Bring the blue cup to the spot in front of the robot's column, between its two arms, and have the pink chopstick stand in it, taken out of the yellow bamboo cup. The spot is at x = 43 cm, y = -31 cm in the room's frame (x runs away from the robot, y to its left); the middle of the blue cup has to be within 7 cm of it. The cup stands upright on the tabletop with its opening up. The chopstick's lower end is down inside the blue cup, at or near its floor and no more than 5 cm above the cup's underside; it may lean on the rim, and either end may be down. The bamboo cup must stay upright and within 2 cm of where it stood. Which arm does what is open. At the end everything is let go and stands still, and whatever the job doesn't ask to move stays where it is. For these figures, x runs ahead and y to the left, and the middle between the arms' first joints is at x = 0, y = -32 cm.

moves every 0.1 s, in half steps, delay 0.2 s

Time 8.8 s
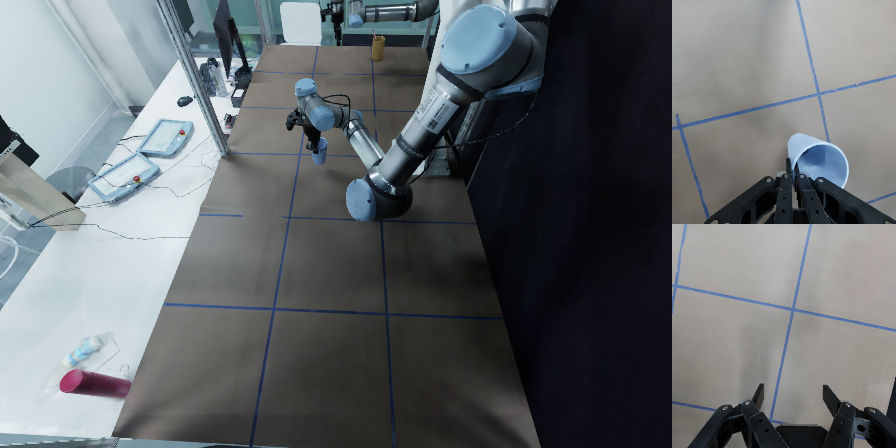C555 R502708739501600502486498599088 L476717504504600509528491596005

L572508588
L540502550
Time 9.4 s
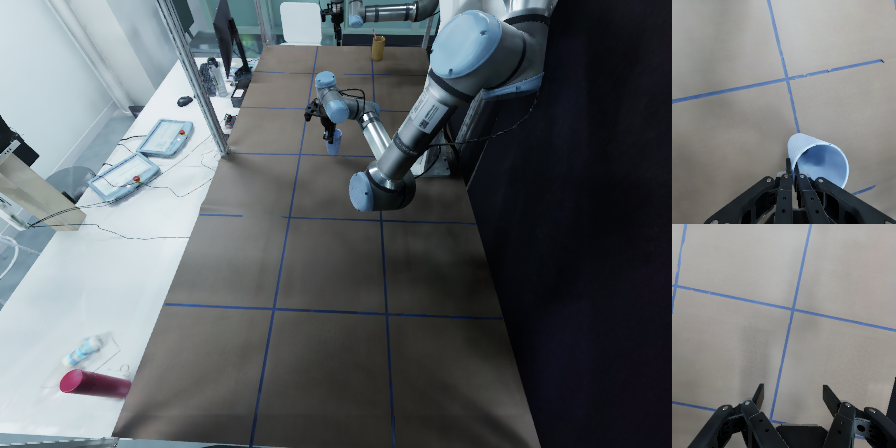C555 R502708739501600502486498599088 L492721525503599511527488596005

L499498504
hold
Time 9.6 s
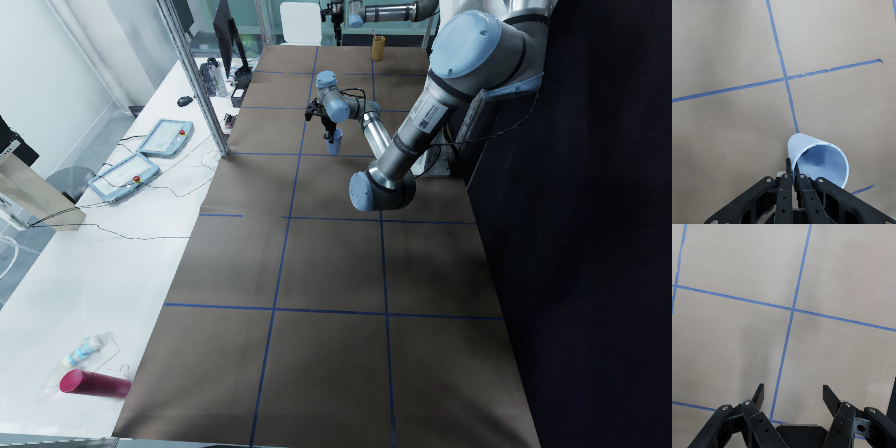C555 R502708739501600502486498599088 L493721526503599511527488596005

hold
hold
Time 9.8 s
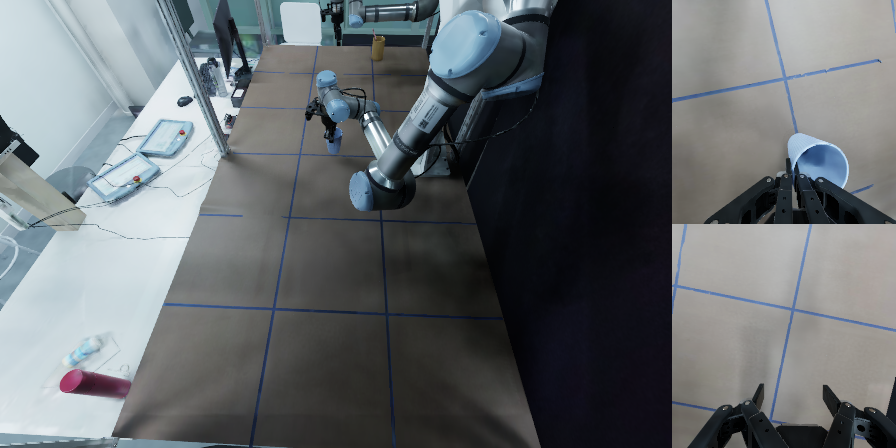C555 R502708739501600502486498599088 L493720526503599512527488595005

hold
hold
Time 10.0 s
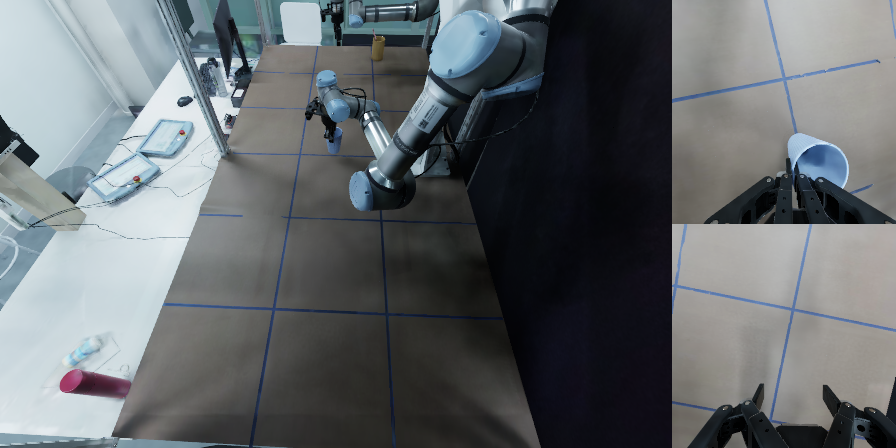C555 R502708739501600502486498599088 L493720526503599512527488595005

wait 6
L502508498
L500514498502500498495
L500520498
L502524498
L502524500
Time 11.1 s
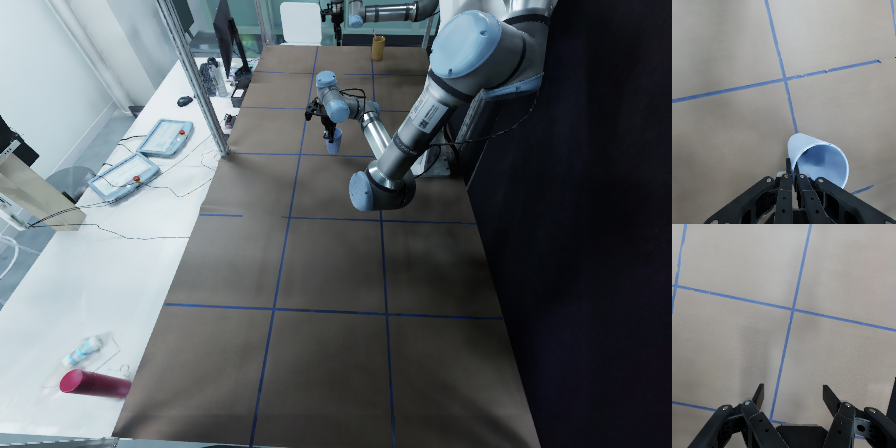C555 R502708739501600502486498599088 L493721526503599512527488595005

L502522500
L502522500500500498495
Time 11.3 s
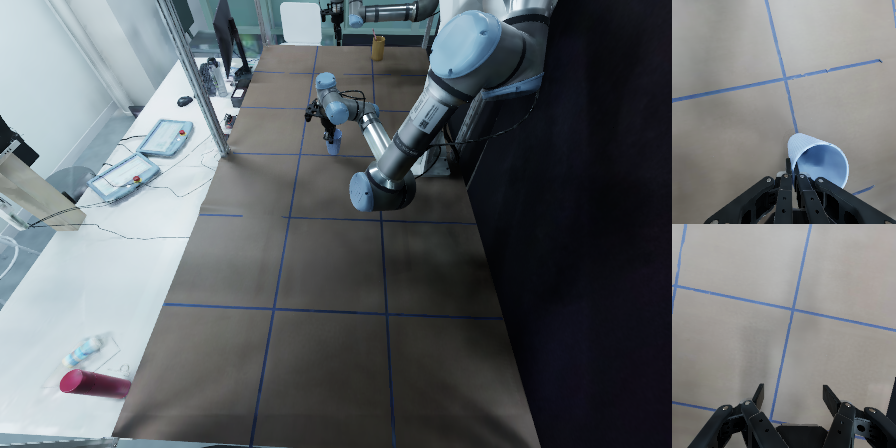C555 R502708739501600502486498599088 L493722526503599513527487595005

L504520501
L504520501
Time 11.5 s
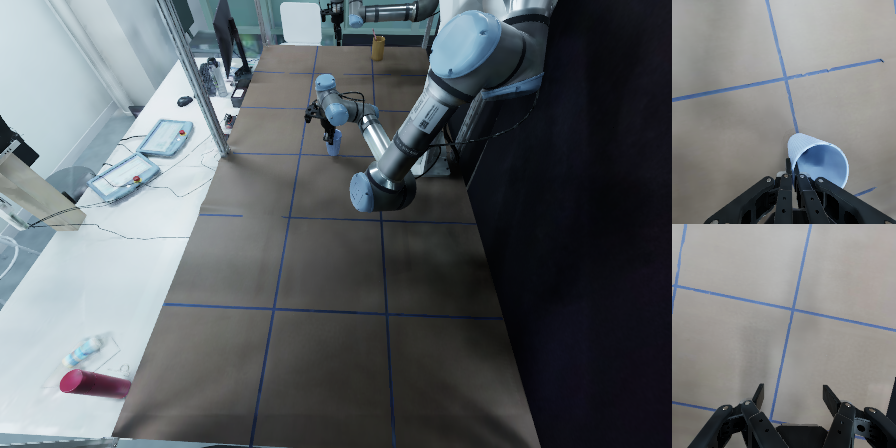C555 R502708739501600502486498599088 L492723526503599513527487595005

L504518501502500498495
L504516501
